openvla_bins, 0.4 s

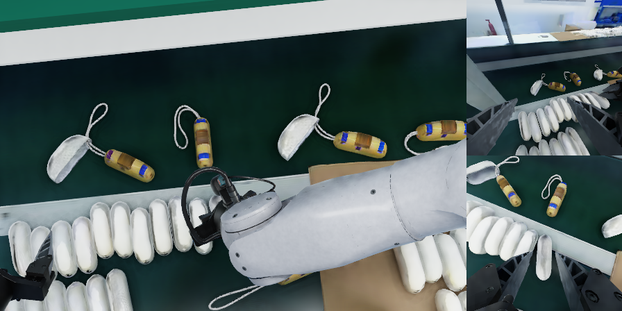R -14 89 967, -19 -6 98, 89 -43 15, 38. L -291 111 802, 11 -57 82, 99 12 -5, 83. Camera 1001, 0 -33 -95

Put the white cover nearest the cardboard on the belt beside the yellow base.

130 136 139 128 128 128 118 128 128 128 128 128 128 255
